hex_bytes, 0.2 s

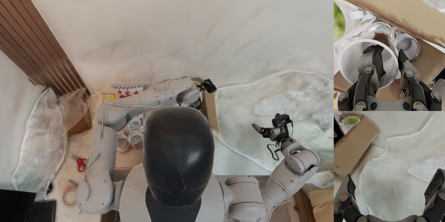R 453 937 398, -37 27 89, 92 0 39, 121. L 148 986 497, 30 94 18, 49 1 -87, 20. Camera 1221, -1 90 43, 100 1 0

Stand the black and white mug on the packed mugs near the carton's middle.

8008008008008008000007A881594B8008017FDFFF
